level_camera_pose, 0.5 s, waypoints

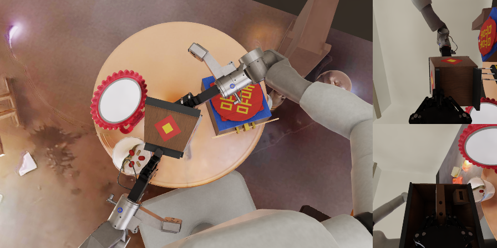R -32 883 239, -86 15 -49, 7 98 18, 20. L -68 859 133, 49 -19 85, 8 98 18, 8. Camera 1176, 0 97 24, 100 0 0
R492721310414515451507598518020 L483715283549481585508598518008

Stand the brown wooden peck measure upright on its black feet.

R492721310414516451508598518000 L483715283549480585508598519022
